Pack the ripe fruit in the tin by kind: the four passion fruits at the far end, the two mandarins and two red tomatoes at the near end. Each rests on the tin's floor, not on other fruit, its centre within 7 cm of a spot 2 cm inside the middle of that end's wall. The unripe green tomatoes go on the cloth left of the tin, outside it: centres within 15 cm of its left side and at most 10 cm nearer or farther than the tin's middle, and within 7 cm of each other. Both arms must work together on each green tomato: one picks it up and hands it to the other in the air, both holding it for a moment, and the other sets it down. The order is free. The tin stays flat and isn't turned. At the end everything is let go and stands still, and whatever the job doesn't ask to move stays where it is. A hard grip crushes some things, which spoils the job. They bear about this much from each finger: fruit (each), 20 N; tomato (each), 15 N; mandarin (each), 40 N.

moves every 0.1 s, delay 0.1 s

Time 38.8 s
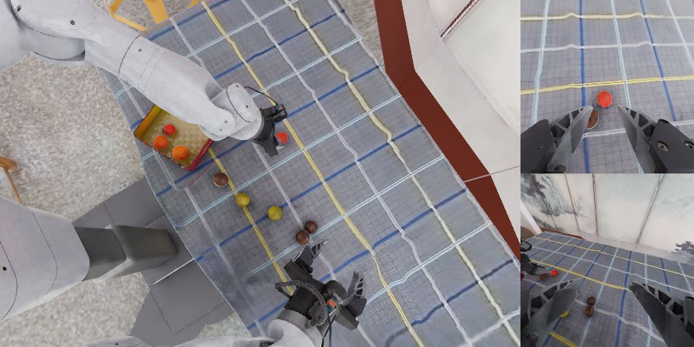C578 R539659242557556561573500432079e433657193 L512709319541590512540493409042e418617336

L507522505501500500495
L507520504501499500495
L505515503500499500495
L504510503500500500495
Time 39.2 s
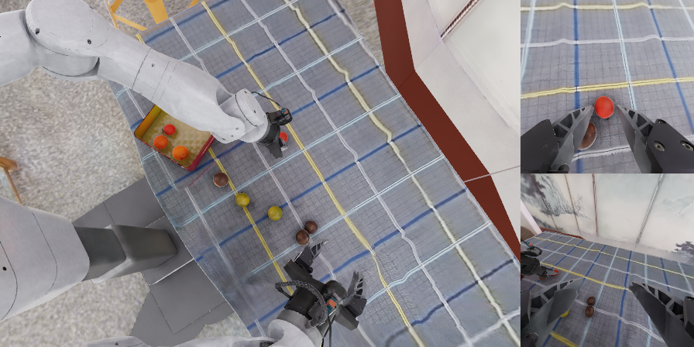C578 R539659242557556561573500432079e433657193 L515716320541590512540494409038e420620331

L502505502500500500495
L500502500500500501495
L500501500500500500495
L501501500500500500495
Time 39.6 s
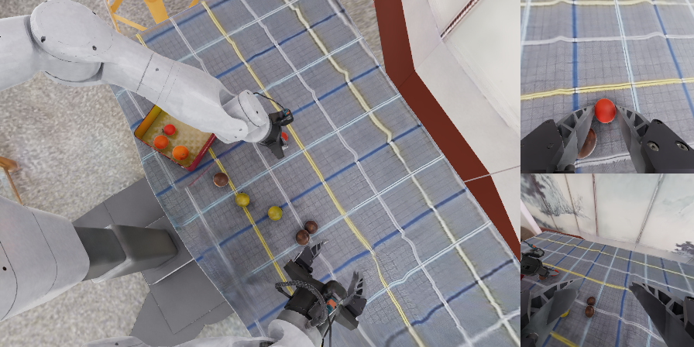C578 R539659242557556561573500432079e433657193 L515718320541590512540494409032e421621330

L500496500500500500495
L500492500500500500495
L501481500500500500495
L502472501500499500495
